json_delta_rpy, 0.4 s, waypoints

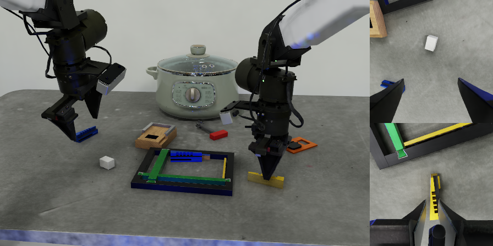R 280 -143 27, -1 0 -100, 93 -37 -1, 16. L 305 222 101, 26 2 -96, -93 26 -25, 73. Camera -338 -46 368, 93 9 -37, 10 -99 0

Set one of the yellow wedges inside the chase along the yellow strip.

{"right": {"position": {"x": -0.1, "y": -0.4, "z": -6.3}, "rotation": {"roll": 0.0, "pitch": -0.1, "yaw": -0.3}, "grip": 0.15}, "left": {"position": {"x": 0.1, "y": -0.2, "z": 0.2}}}
